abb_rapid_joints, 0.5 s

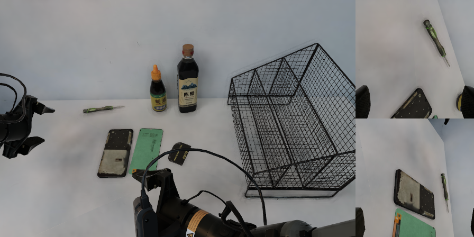R joints 70 104 -37 22 -44 -77, 207 102 129, 55 75 -37, 55 1 84, 88. L joints 24 91 -47 -74 25 21, 390 371 147, 70 -11 -70, 62 -40 68, 75. Camera 16 21 556, 69 1 -73, 0 -100 -2
T_ROB_R: MoveAbsJ [69.6,103.6,-36.7,22.1,-44.0,-77.4], vmax, fine, tool0;
T_ROB_R: g_MoveTo 87.5;
T_ROB_L: MoveAbsJ [23.8,91.3,-47.2,-73.8,25.4,20.6], vmax, fine, tool0;
T_ROB_L: g_MoveTo 74.6;

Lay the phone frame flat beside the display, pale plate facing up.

Stop;
